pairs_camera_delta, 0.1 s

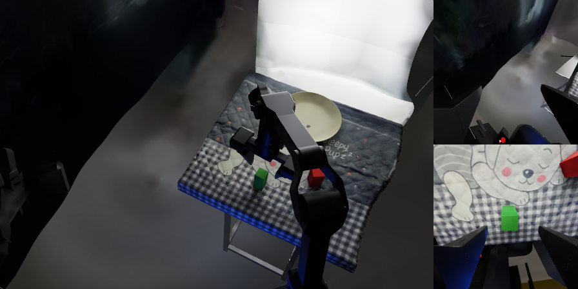R 123 63 999, 0 59 81, 83 45 -33, 71. L -383 63 759, -21 -26 94, 96 -22 15, 86. Camera 959, 0 -57 -82

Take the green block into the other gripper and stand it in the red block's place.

R: position x=-2 y=-2 z=+3 rotation rx=-0.1 ry=-0.6 rz=-0.9 grip=+1 | L: position x=+0 y=+0 z=+0
